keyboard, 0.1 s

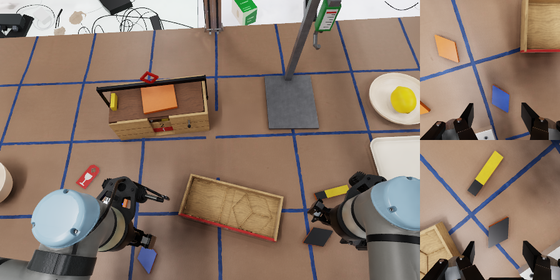R 258 708 78, -1 100 0, 77 0 -63, 73. L -214 673 58, 0 100 0, 96 0 -26, 71. Camera 798, -4 91 42, 100 5 0

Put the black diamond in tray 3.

R> d1 f5 s1 x1 L> d1 f4 s4
